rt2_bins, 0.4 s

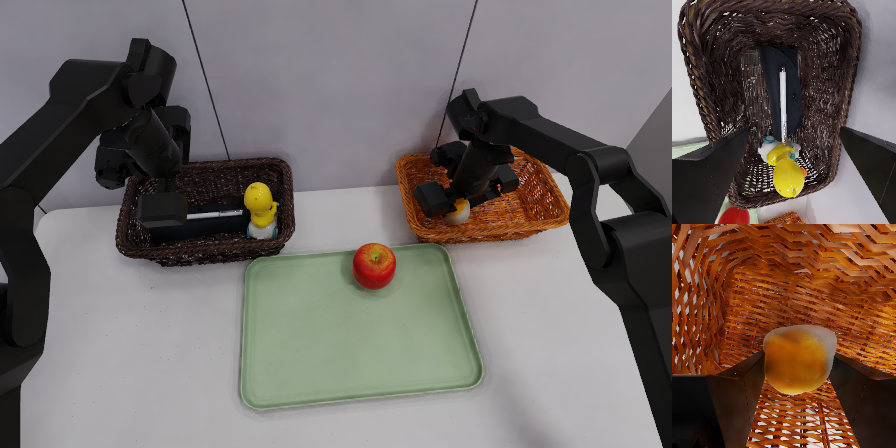R 524 -259 38, 10 2 -99, 25 -97 1, 47. L 525 225 165, 28 -2 -96, 96 -1 28, 85. Camera 54 25 667, 59 -6 -80, -11 -99 0

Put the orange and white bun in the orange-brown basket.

0 128 129 128 128 128 128 71 128 128 128 128 128 128 0
